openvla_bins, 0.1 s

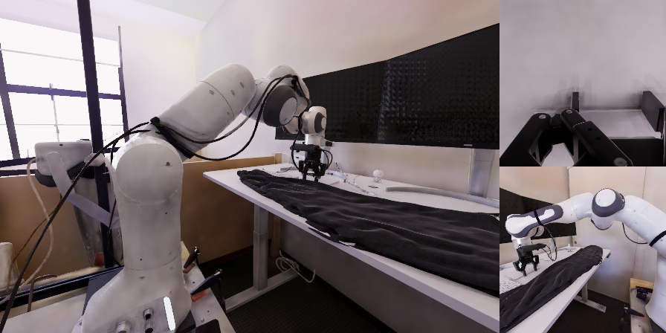R 290 73 967, -8 99 11, -59 -14 79, 64. Camera 242, 0 -99 -17

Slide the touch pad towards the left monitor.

130 128 130 130 129 126 187
